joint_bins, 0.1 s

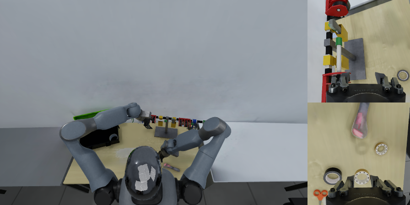R joints -120 -58 61 129 -89 20 2, 264 -37 83, -4 40 -91, -98 15 10, 35. L joints 101 62 -80 -101 -70 24 44, 472 -18 328, 18 -39 -90, -93 22 -28, 59. Camera -111 -51 1242, 68 2 -74, 0 -100 -3

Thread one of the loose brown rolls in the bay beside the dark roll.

129 137 126 126 129 123 136 0 126 137 128 129 126 136 133 146
